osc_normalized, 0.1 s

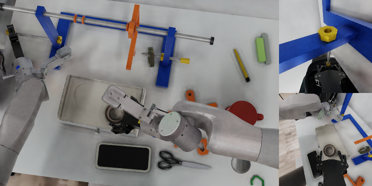R 320 90 123, 24 60 -77, 93 -37 0, 70. L 543 472 56, 80 51 -33, -39 2 -92, 17. Camera 129 14 1100, 25 3 -97, 13 -99 0

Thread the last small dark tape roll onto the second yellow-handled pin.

[0.000, 0.000, 0.000, 0.000, 0.000, 0.000, -1.00, -0.003, -0.007, -0.002, 0.007, 0.010, 0.006, 1.00]
